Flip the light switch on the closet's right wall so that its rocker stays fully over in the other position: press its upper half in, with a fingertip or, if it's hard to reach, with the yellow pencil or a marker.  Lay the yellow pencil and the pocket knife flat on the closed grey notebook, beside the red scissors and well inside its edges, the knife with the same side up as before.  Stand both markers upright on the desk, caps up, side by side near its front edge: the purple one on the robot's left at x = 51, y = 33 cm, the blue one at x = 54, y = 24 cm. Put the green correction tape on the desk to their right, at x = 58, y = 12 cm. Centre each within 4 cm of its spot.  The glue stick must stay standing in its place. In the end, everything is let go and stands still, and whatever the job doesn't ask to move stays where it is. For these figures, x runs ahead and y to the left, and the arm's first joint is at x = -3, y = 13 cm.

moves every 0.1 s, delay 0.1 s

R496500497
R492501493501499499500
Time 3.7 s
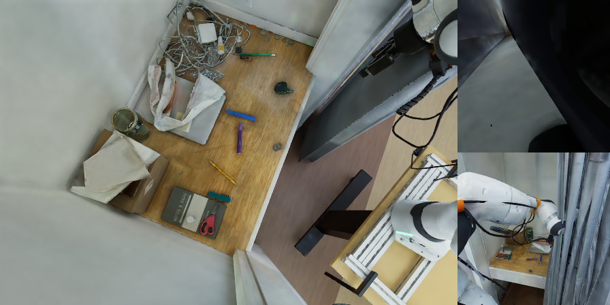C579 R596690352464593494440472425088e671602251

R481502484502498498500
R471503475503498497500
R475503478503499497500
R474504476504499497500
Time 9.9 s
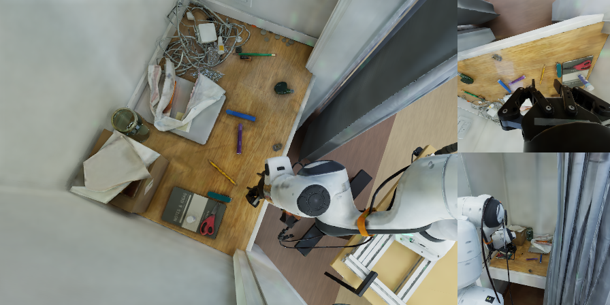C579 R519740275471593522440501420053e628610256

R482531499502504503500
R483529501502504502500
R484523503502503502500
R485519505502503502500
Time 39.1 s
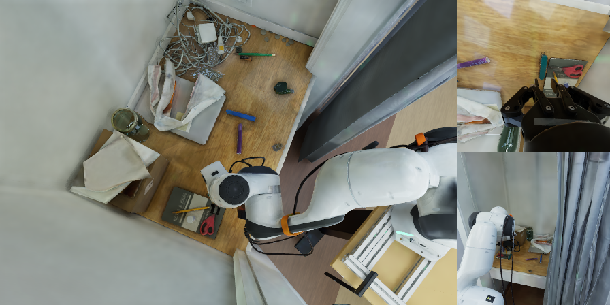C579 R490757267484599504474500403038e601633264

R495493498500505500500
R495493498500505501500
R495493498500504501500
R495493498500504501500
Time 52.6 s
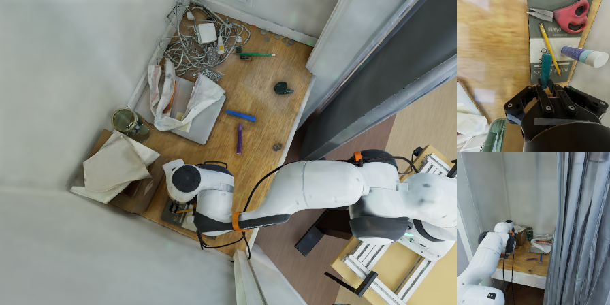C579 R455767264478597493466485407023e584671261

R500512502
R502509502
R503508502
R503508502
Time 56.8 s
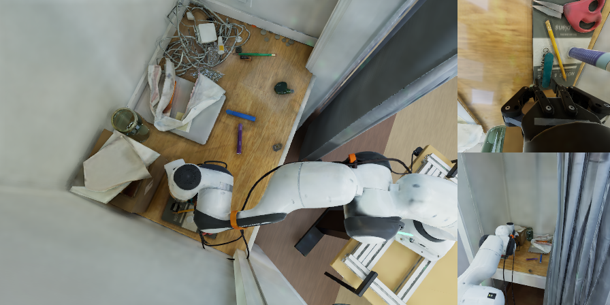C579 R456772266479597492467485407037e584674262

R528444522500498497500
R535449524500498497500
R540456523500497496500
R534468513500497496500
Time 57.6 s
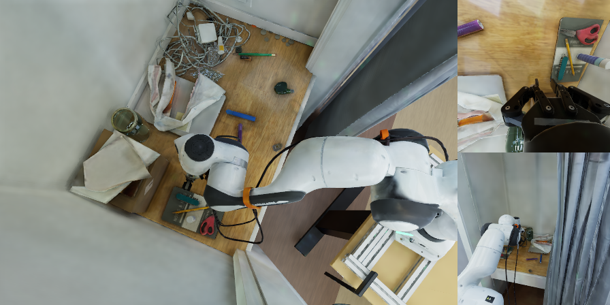C579 R470755284483598493468488406037e592652270

R529474515500497499500
R530475516500497499500
R532475518500497499500
R526477513
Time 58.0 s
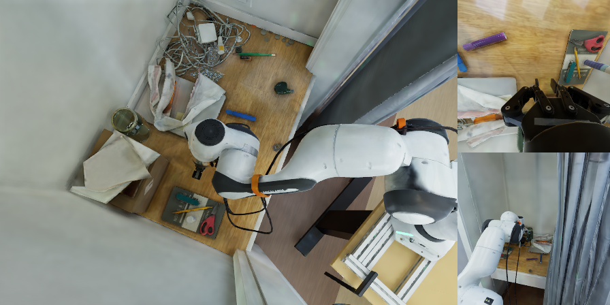C579 R478752293485599494470490405037e597645274

R527478515500497500500
R528478517500497500500
R531478520501497499500
R525480515
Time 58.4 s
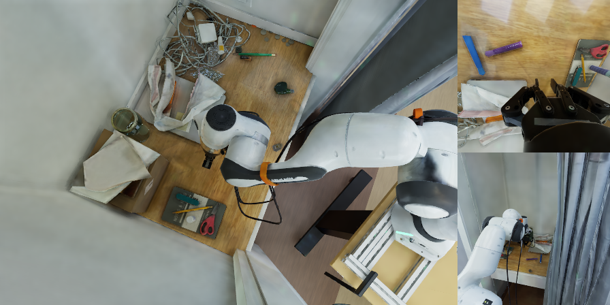C579 R486751301487599494471490405037e600641276

R526480516501497500523
R527480517500497500523
R529481521500497500520
R523481516500497500511
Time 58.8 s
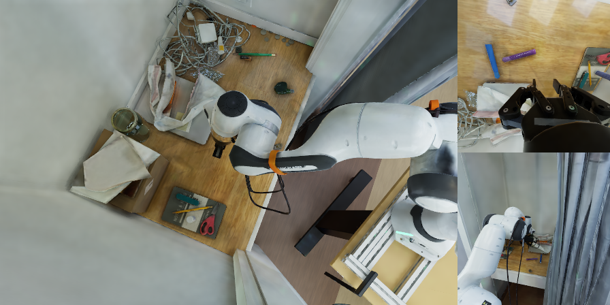C579 R495749310489599495472492404058e605636279

R524482517501497500523
R525483518501497500521
R528483520501497499519
R522483515501497500509
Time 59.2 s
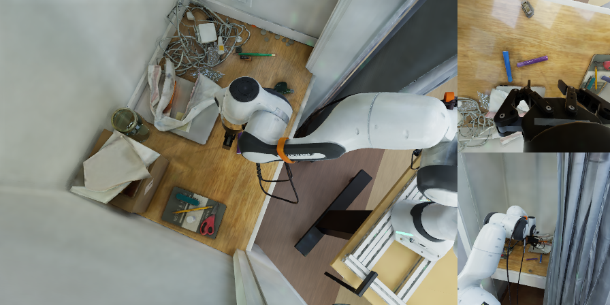C579 R504748319491599495473493404081e609633281

R523483517
R524484518500497500500
R526485522501497500500
R520485516501497500500
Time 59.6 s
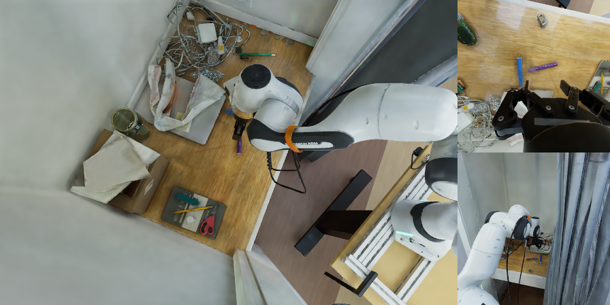C579 R511748327492600496474494404081e612631283

R521486517501497500500
R522487518500497500500
R525487522500496499500
R519487517500497500500
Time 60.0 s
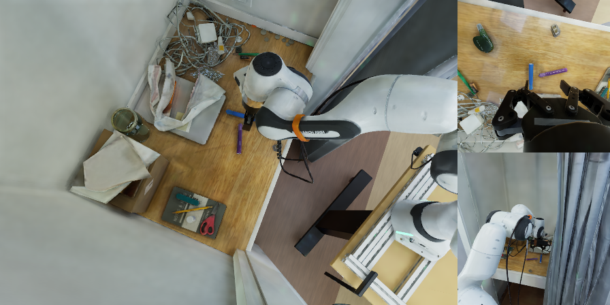C579 R519748336494600497475495403081e615630285

R520488518500497500500
R521488518501497499500
R524489521501496499500
R518488515501497499500
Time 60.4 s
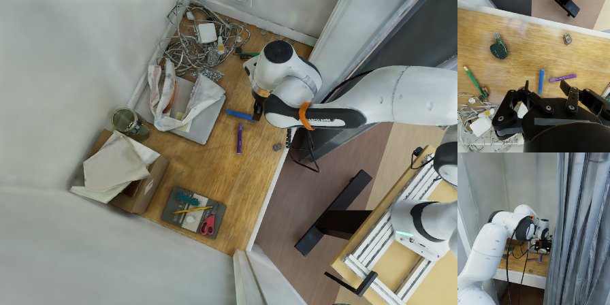C579 R527749345495600497477496403081e618629287

R519490517500497499500
R520492519501497499500
R524493523501496499500
R518493518501496499500
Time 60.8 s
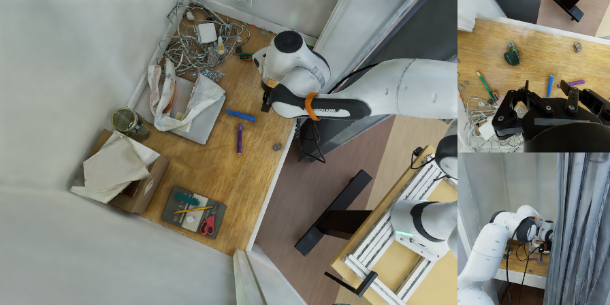C579 R536751354497600498478498402081e620629290

R517495519501496499500
R517498521501496499500
R518501523501496499500
R513502520501497499500
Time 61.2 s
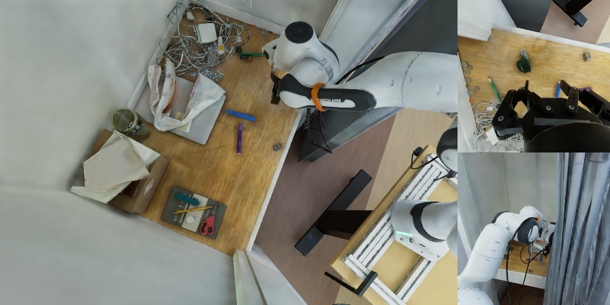C579 R545752362499600498480498402081e622630292

R510503518501497500500
R505504516501497500500
R501503515502497500500
R498502514502497500500
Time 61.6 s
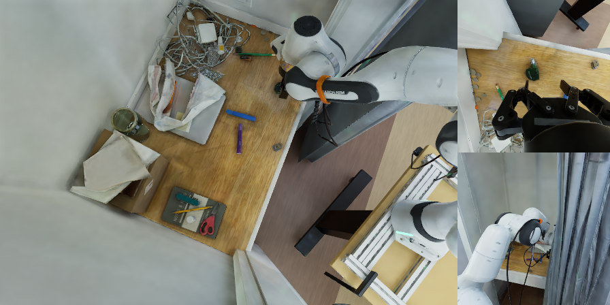C579 R552756367500600498480498402081e623631294

R495500513502497501500
R493498512502497501500
R490496510502497501500
R490495509502497501500
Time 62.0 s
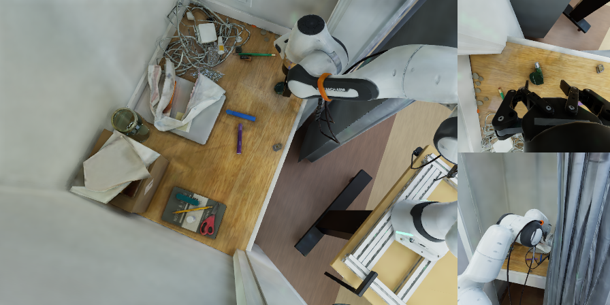C579 R555758369501600498481498402081e624632296

R489496509502497501500
R490497510502497501500
R491498511502497500500
R490497510502497500500
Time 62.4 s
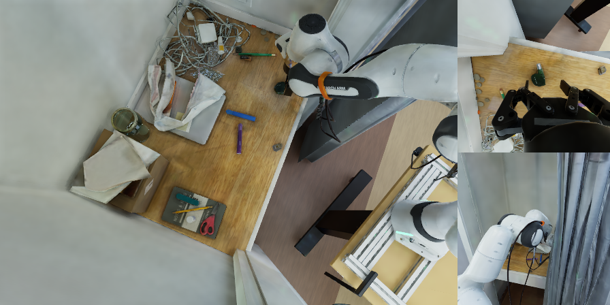C579 R556758370501600498481498402081e624632296

R488495508502497501500
R486493506502497501500
R486492505502498501500
R486492505502498501500
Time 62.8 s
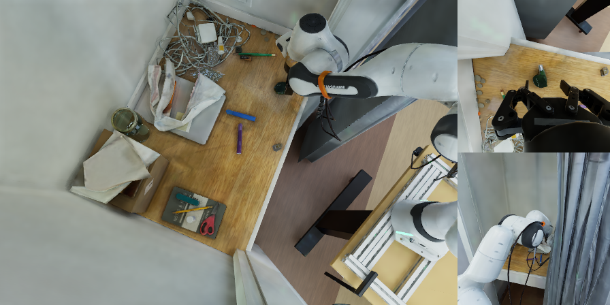C579 R557759371501600498482498402081e624633297

R486492504502498501500
R487494503
R490496501
R495499500
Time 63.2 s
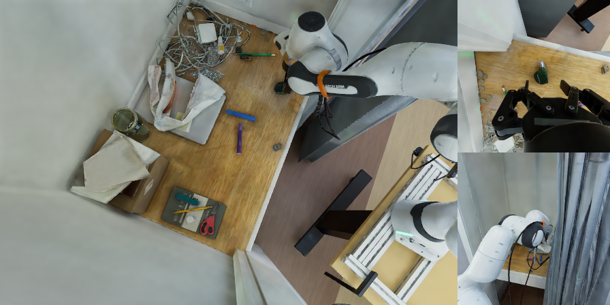C579 R553757373500600500484500401081e623633297

hold
hold
R502500499
R502499499
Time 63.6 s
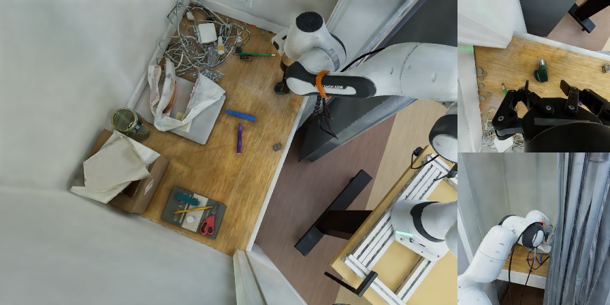C579 R553758373500600500484500401081e623634297

R501499499
R501499499
R502499499
R501499499
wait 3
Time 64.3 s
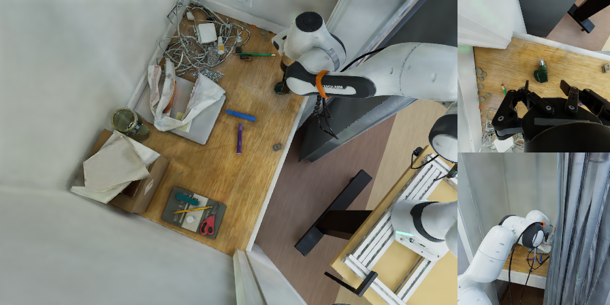C579 R553758373500600500484500401081e623634297

R501504500500499500505
R500509500500499500505
R499523500500497500506
R498536501500496500500
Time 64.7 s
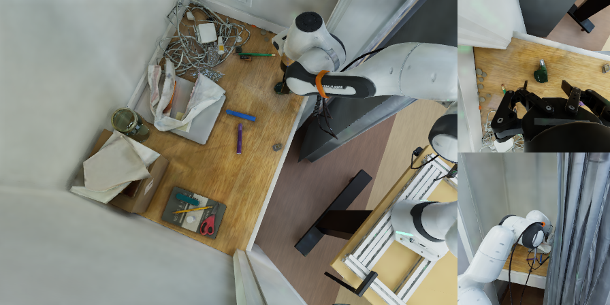C579 R553759372501600499484499401086e623635298

R497543502501496500500
R495546505501496501500
R494540506502496502500
R494533507502497502500
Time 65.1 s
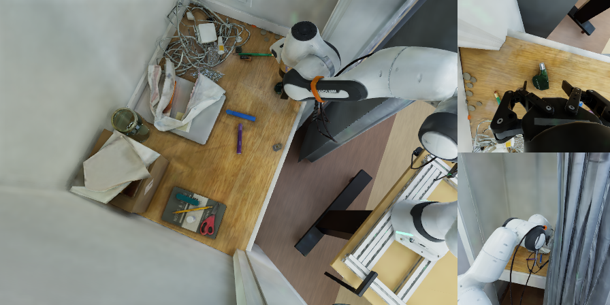C579 R554770371502600498485498401088e621639300

R495522507502497502500
R495513507502497502500
R496507507502497502500
R496503507502497502500
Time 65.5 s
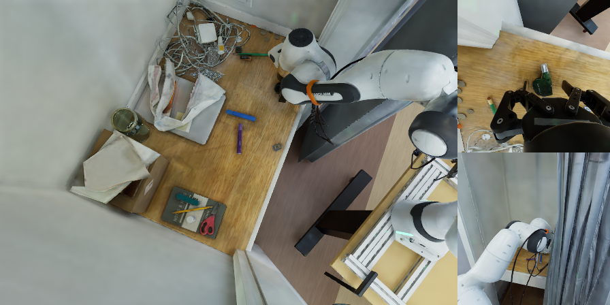C579 R553776371502600498485498401088e619643302

R497502506502497502500
R497503506502497502500
R498503505502497501460
R498504504502497501460
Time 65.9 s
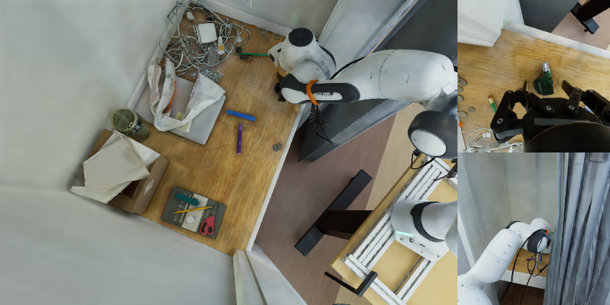C579 R553776373501600499486499401085e619644302

R498503502501498501460
R498502500500499501460
R499500500500500501460
R500499499500501500460
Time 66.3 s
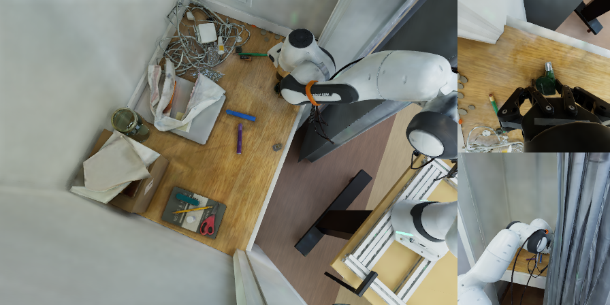C579 R552776374501600501489501401048e619644302

R501501498499501500460
R501500498499501500460
R501500498499501500460
R501500498
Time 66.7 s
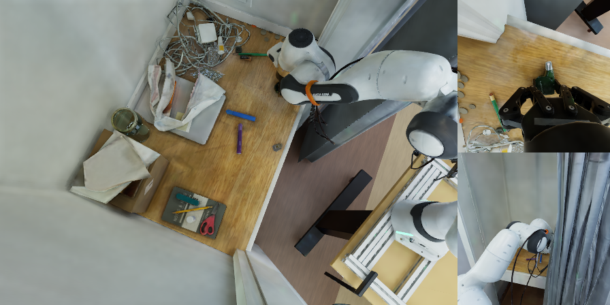C579 R552776374500600501488501401048e619644302

R501500498
R501500498
R501500498
R501498498
R501495498
R501485498
R501475497
R501462497
R502451497
R502453496
R503459495
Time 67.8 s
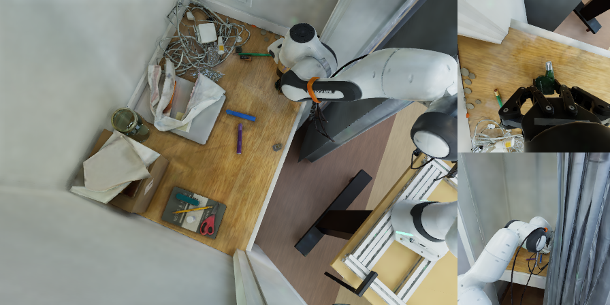C579 R552769374500600501487501401048e620641301

R503473493
R504484492
R504491492
R503493493
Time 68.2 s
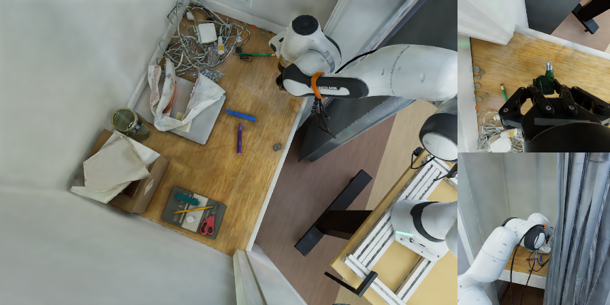C579 R552763375500600501487501401048e621637299

R502492494
R502491495
R502491495
R502492495
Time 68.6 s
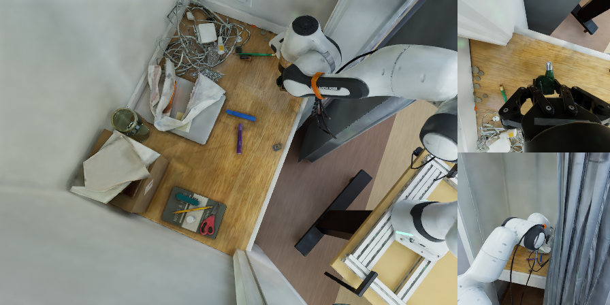C579 R552763374501600500487500401048e621637299

R501495496
R501498498
hold
R500502501
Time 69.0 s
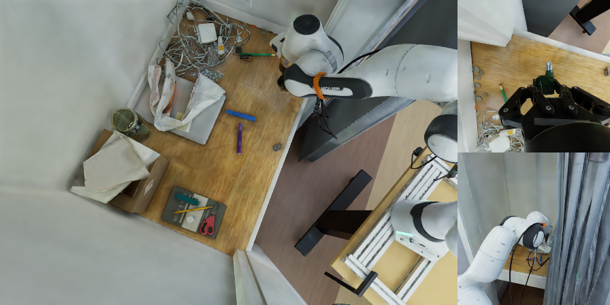C579 R553760373501600500487500401048e622635298

R500502502
R499502502
R499501502
R499501502
R499501502
R498501502
R498501502
R498501501
R498500497
R498498493
R498497480
R499496468
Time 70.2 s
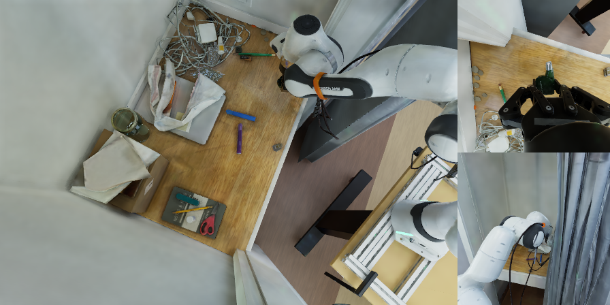C579 R552761372501600499488499401048e622635297

R500499456
R501502450
R502503455
R504510460502502500490
